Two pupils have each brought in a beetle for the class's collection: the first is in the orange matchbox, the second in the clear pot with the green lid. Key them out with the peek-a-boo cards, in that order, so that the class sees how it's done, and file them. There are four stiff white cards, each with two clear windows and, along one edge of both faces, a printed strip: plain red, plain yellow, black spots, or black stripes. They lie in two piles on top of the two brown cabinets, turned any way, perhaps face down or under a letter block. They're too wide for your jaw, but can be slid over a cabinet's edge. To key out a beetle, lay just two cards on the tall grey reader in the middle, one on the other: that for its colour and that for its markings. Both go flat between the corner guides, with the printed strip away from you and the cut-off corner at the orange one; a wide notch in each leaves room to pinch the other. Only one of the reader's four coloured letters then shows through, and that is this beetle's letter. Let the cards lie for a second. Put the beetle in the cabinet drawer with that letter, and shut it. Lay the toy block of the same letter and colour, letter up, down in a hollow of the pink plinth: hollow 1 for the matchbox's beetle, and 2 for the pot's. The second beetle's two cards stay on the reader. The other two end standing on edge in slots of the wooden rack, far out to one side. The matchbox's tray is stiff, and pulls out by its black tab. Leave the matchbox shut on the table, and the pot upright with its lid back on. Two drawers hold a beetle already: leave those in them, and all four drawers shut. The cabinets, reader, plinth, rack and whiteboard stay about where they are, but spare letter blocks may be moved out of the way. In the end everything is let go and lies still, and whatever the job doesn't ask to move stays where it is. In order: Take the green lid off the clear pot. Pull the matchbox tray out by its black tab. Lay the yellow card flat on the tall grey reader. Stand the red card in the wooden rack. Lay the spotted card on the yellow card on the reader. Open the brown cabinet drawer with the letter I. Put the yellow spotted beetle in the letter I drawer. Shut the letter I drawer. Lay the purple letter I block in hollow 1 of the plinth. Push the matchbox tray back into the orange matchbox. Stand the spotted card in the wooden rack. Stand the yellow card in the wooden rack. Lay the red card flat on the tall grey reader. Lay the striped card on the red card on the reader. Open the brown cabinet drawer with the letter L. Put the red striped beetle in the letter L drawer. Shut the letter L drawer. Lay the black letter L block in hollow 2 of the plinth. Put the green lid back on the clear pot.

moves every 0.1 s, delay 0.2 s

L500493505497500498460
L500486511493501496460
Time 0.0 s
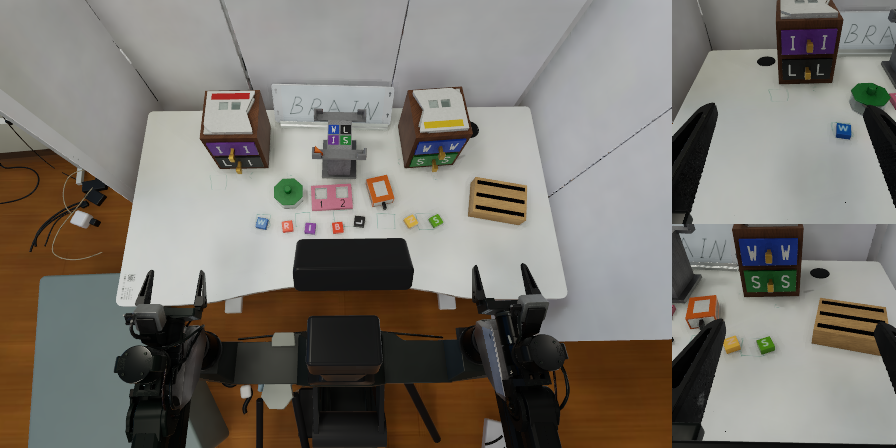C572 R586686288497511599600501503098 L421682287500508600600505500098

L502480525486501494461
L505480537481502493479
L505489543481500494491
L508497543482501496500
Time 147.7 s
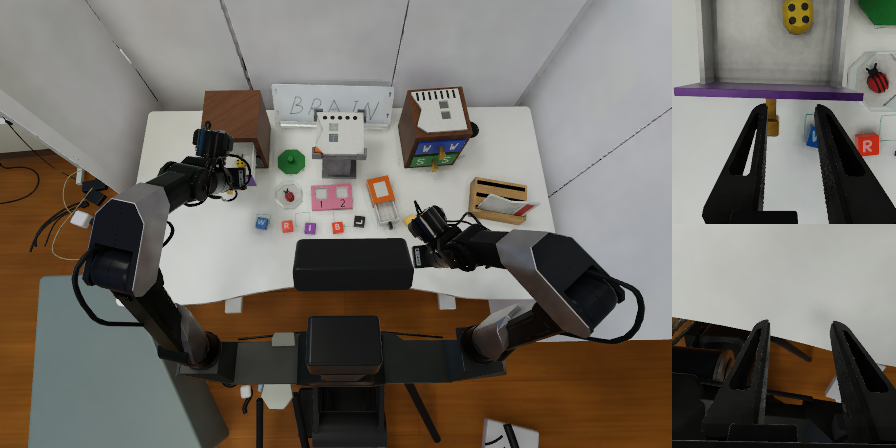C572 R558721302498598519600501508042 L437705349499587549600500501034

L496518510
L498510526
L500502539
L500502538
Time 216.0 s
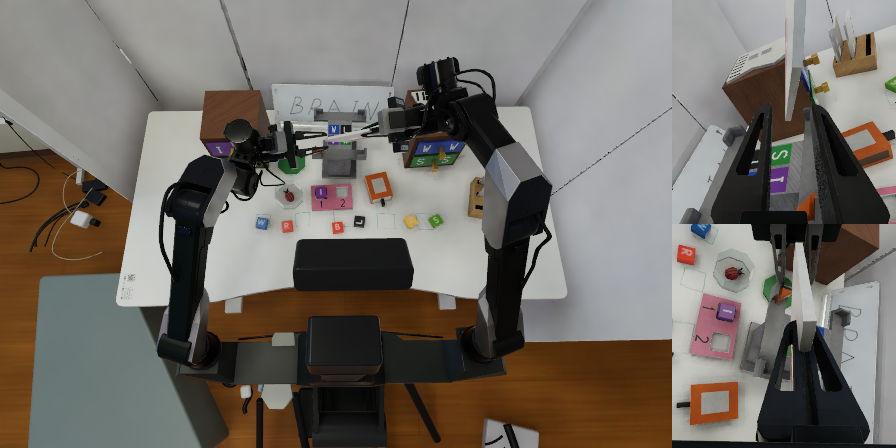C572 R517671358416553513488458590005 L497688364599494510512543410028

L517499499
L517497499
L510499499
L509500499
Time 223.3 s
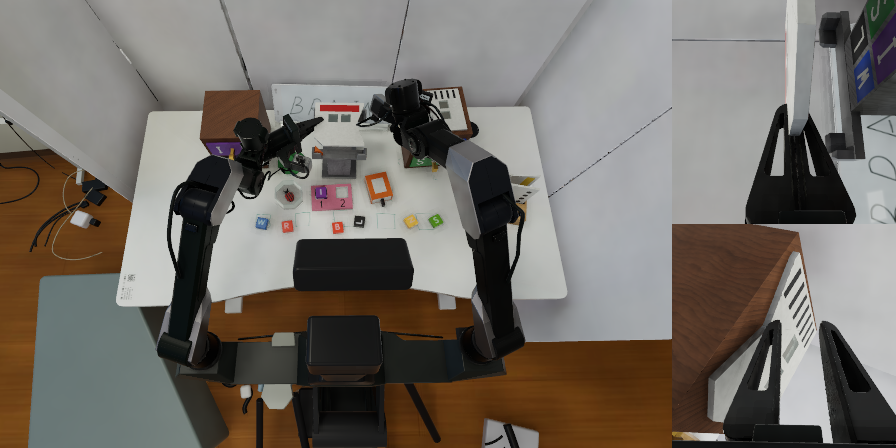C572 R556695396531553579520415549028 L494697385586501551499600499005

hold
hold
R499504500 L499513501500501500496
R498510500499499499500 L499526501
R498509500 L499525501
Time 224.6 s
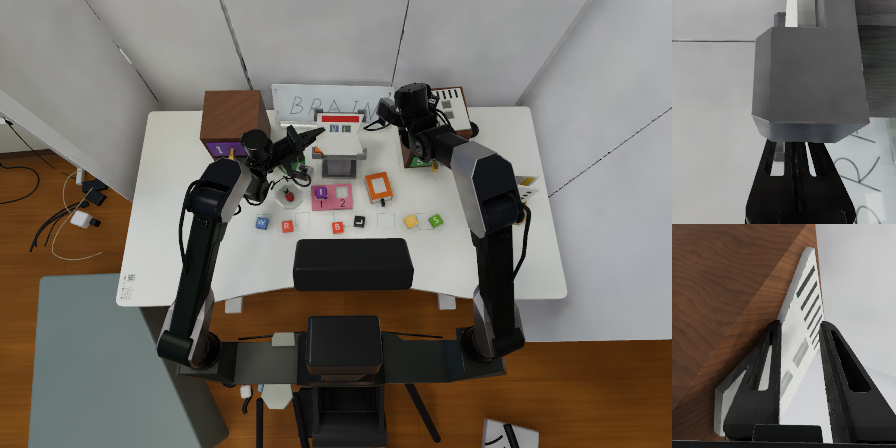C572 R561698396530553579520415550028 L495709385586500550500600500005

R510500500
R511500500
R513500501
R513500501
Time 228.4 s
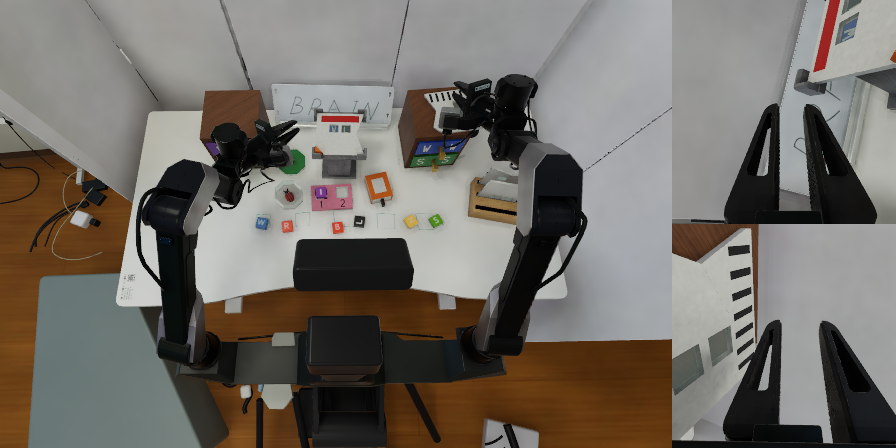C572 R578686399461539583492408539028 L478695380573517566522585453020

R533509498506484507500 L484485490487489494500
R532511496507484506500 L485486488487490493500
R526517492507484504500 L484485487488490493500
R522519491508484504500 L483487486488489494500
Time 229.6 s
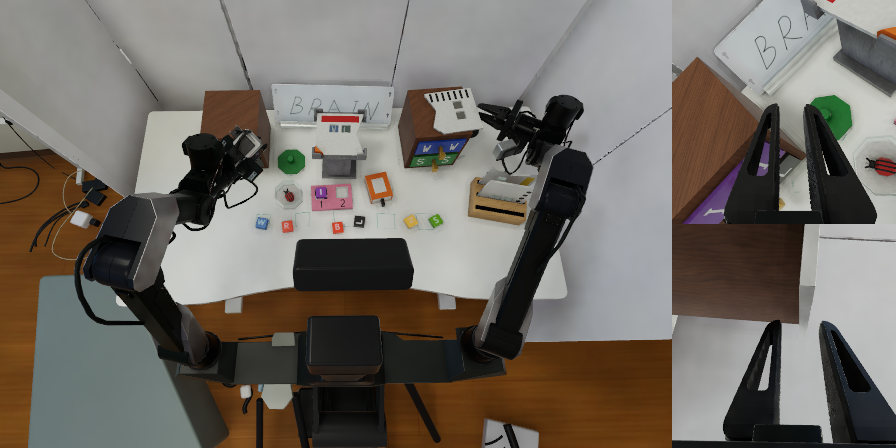C572 R594702395415511552491401507028 L458689364546543578570536438020

R496499500 L480495475490486494500
R496499500 L481495475492486494500
R496499500 L481496473492486494500
R496499500 L481498472492486494500
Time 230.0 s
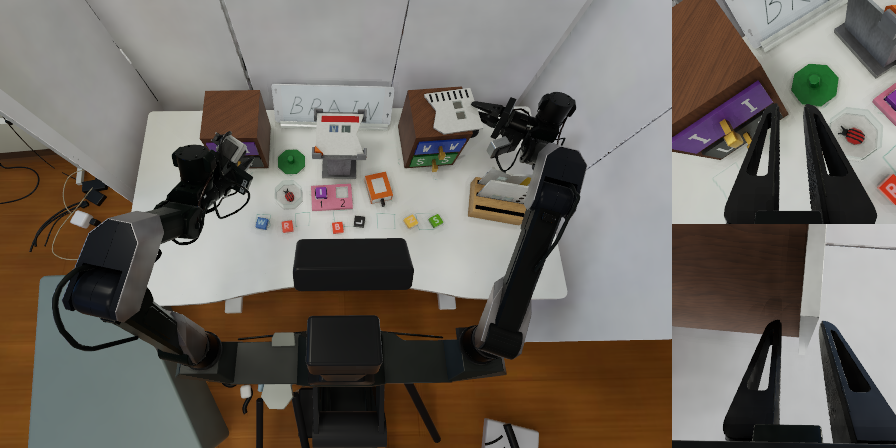C572 R592702396415511551491401506028 L451689355535552578584520449020

R498499500 L488496482496492496500
L490496485497493497500
L488499484496491497500
L488501483496492497500
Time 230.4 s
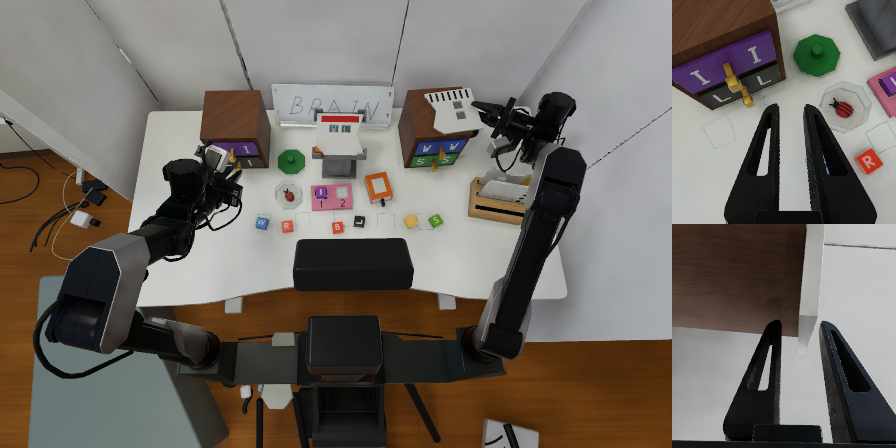C572 R592702396415511551491401506028 L445689346526558577592509462020

L491499487498494498500
L493499490498495498500
L495499491498496498500
L495499493499496499500
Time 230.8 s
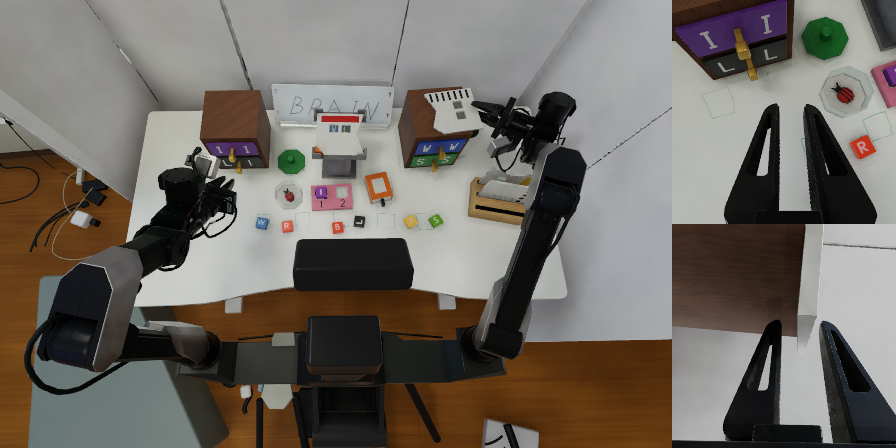C572 R592702396415511551491401506028 L441690341520561576596504472020

L495500493499496499500
L496501493499497499500
L496500493499497499500
L496500494499497499500
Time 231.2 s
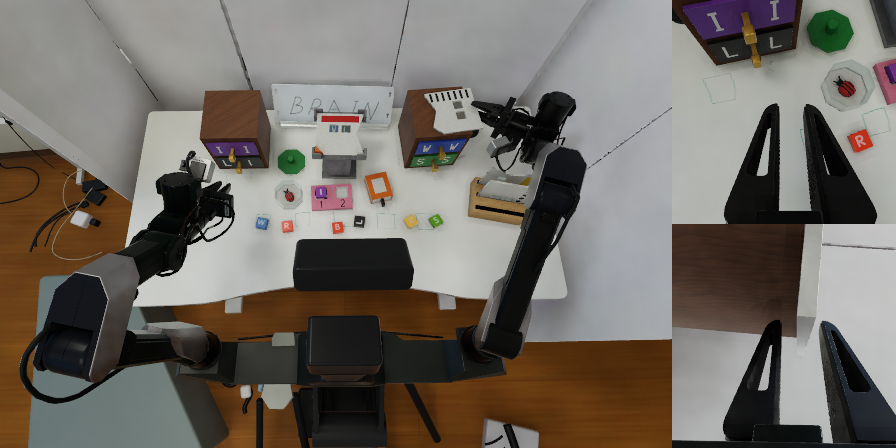C572 R591702396414511551491401506028 L439690338517563576597501477020

L498499497
hold
hold
hold
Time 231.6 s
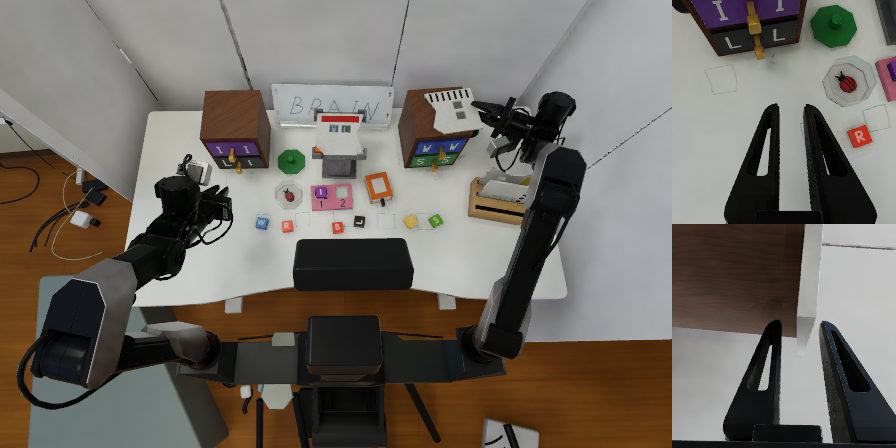C572 R591702396414511551491401506028 L438690336516564576598500480020

R502500501500498500500
R505500502500495500500
R506502502500496500500
R504503502
R502504500
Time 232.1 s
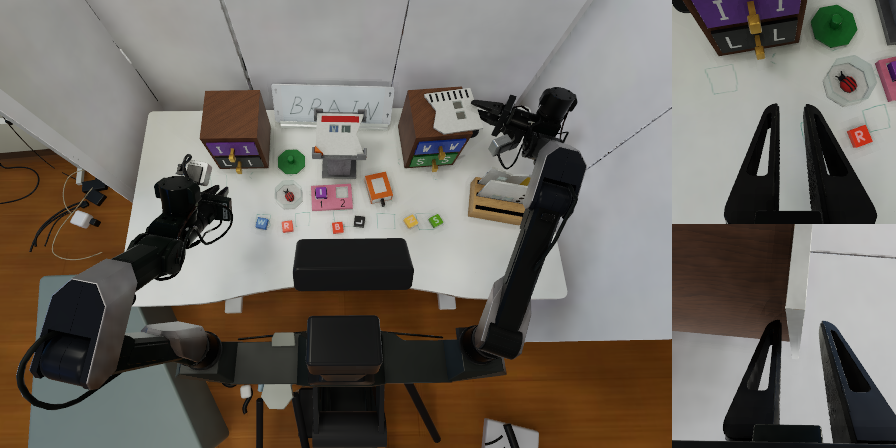C572 R591701397412511546490401505028 L438690336516564576598500480020

R502502500
R502501500
R502501500
hold
hold
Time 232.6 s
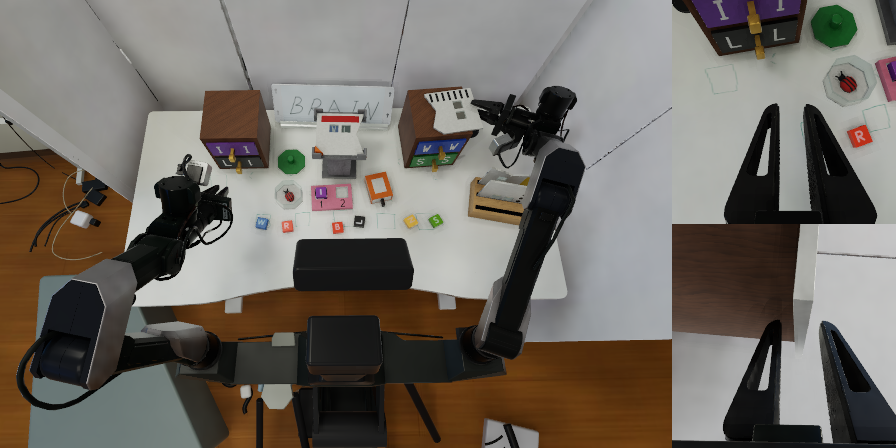C572 R591702397412511546491401505028 L438690336516564576598500480020

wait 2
R499500498501503501500
R496499497502506503500
R494500494503508503500
R494499495503505502500
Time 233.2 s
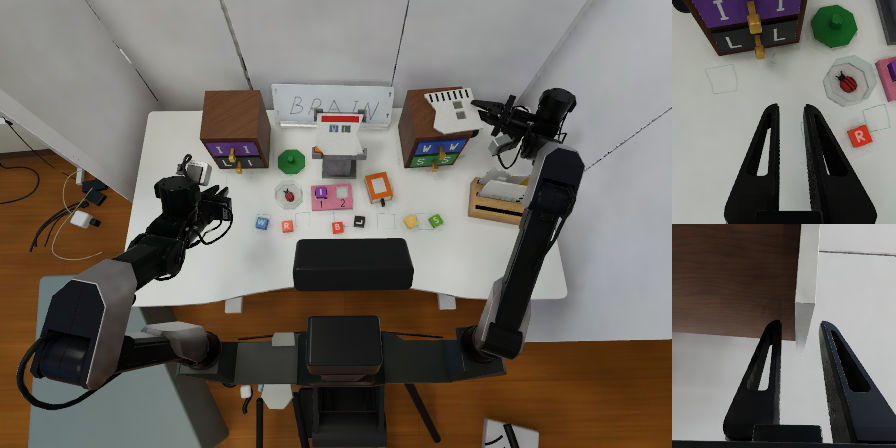C572 R591702397413509548493400506028 L438690336516564576598500480020

R496499497
R498498500
R498499500
R498499500
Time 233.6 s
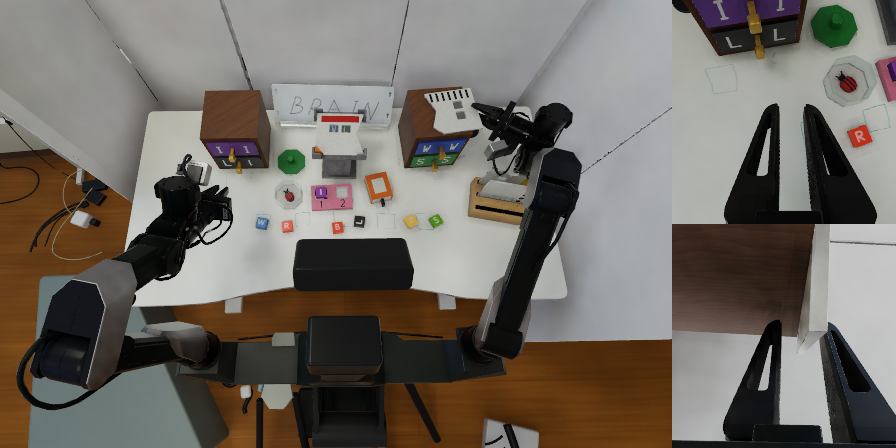C572 R591702395416506554495400503028 L438690336516564576598500480020

R498499500
R498499500
hold
hold
hold
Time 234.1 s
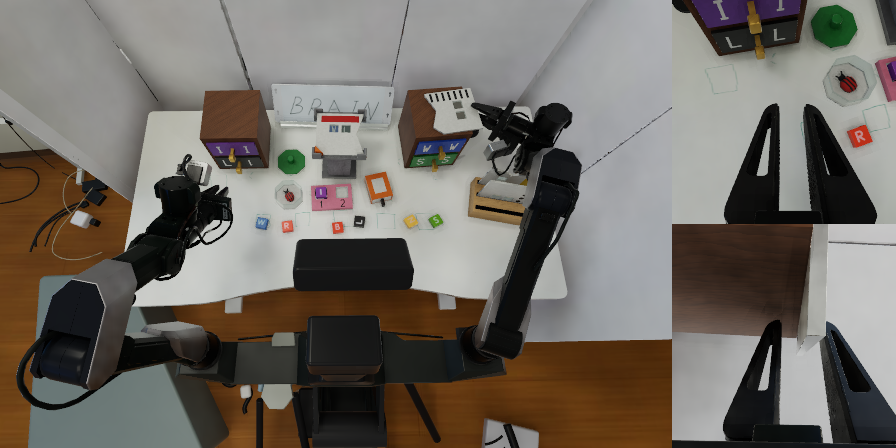C572 R591702395416506554495400503028 L438690336516564576598500480020

hold
R502499501499499498500
R505499502497497495500
R506496502498497496500
R504492502
R502496501
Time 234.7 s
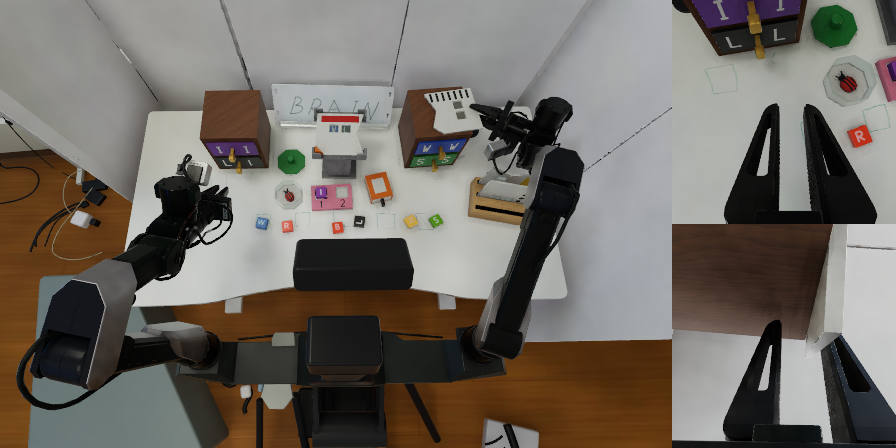C572 R591703396415510551491401506028 L438690336516564576598500480020

hold
hold
hold
R501500500500499500472
R501500500500500500472
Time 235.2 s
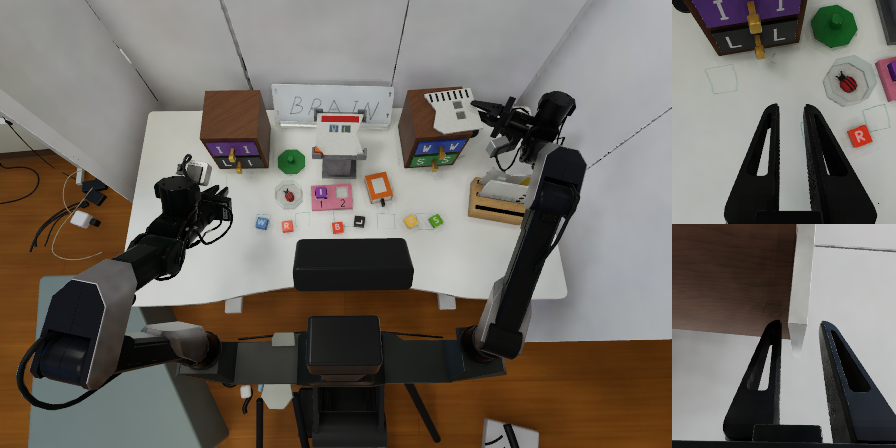C572 R591701396414511551491401505028 L438690336516564576598500480020

R501501500500500500487
R501503499499500500495
R501504499498500501495
R501504499499500501495
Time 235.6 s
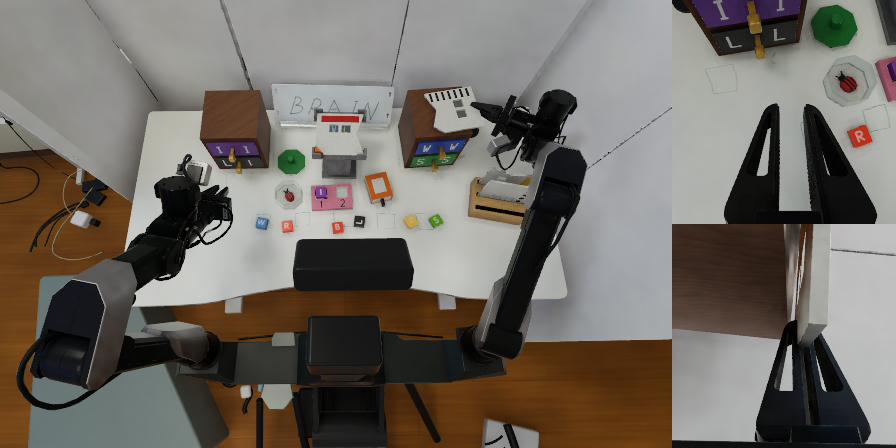C572 R591700396414510550490401504006 L438690336516564576598500480020

R501494500499501500495
R501485500
R488469497500502499495
R475457494503503498495
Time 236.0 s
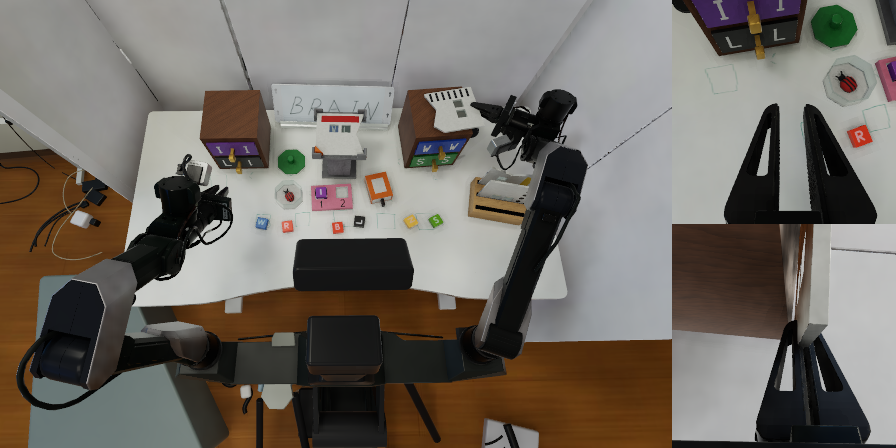C572 R591700396414511550491401506006 L438690336516564576598500480020

R466457492504503497496
R458462490506500498496
R459467490505501498496
R473476493504501498496
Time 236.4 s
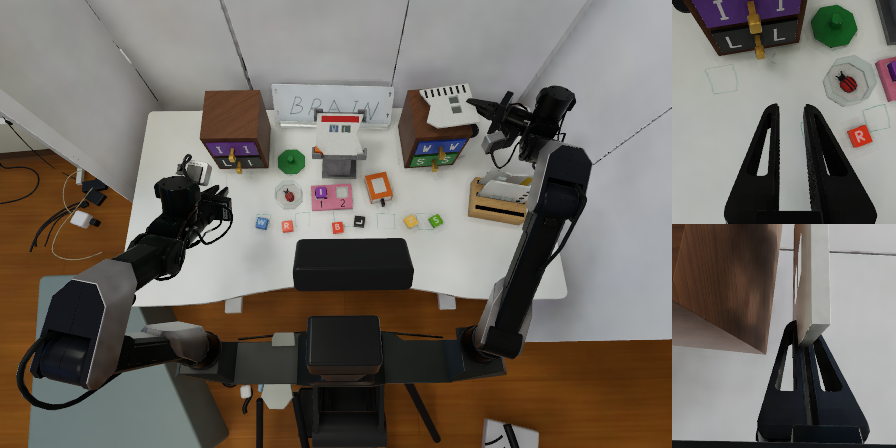C572 R584692394418514555490401510005 L438690336516564576598500480020

R472478493505501499496
R466481494505502500496
R459483492504501500496
R469483493504500500496
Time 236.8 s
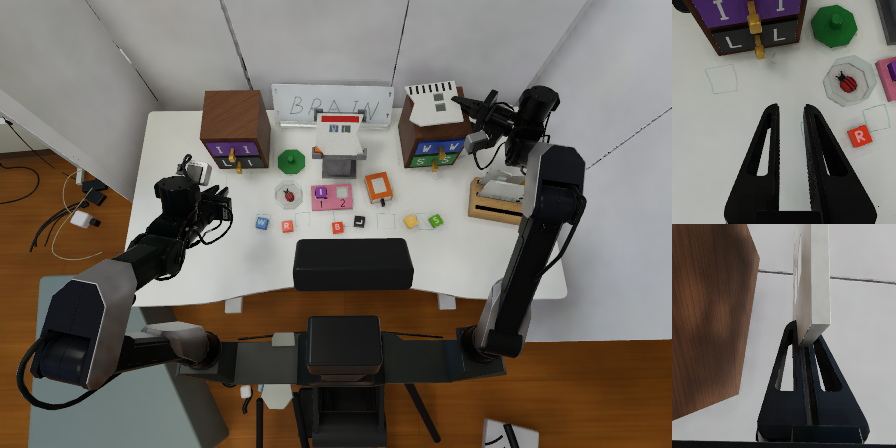C572 R572688392421515560489401509005 L438690336516564576598500480020

R472482493504500501496
R467484494504502501496
R462485493504502501496
R468485492504499502496
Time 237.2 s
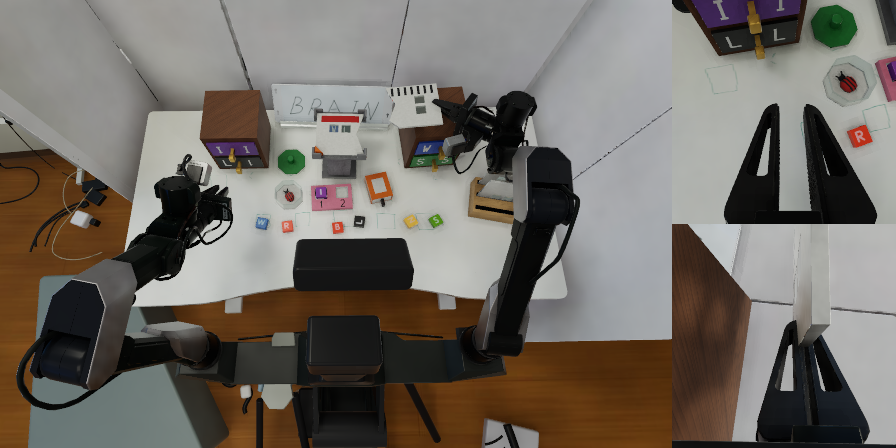C572 R562688390423515562489401510005 L438690336516564576598500480020

R472485492505500502496
R468486492505502503496
R461487490504501503496
R468486491504499502496
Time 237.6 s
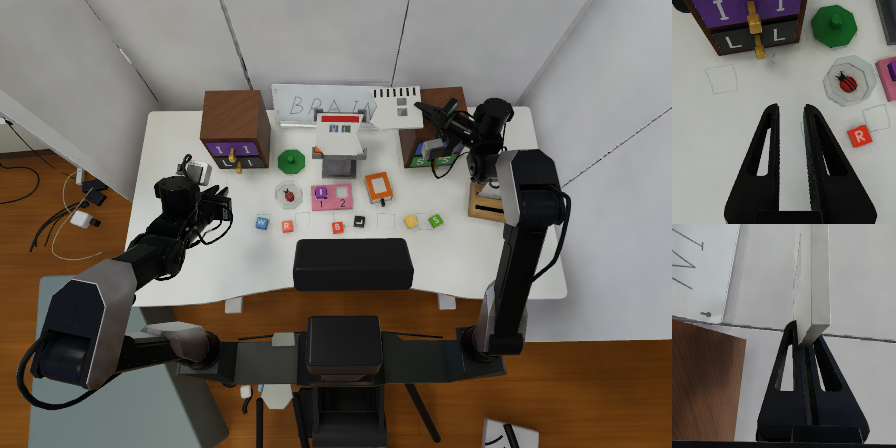C572 R550688388425513564491401509005 L438690336516564576598500480020

R473488493504500503496
R469490493505501504496
R462494491505500505496
R469495491503498504496
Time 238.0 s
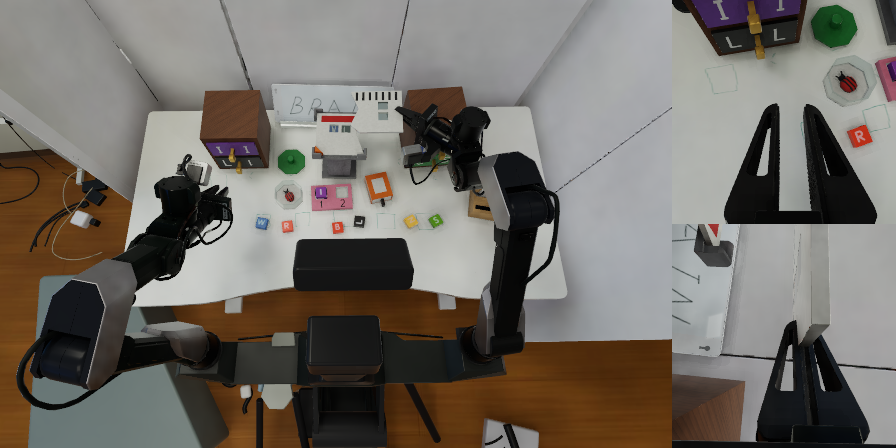C572 R538688385427510567494401508005 L438690336516564576598500480020

R475499496504499503496
R475500499506500503496
R475503499505499503496
R475502497504498503496
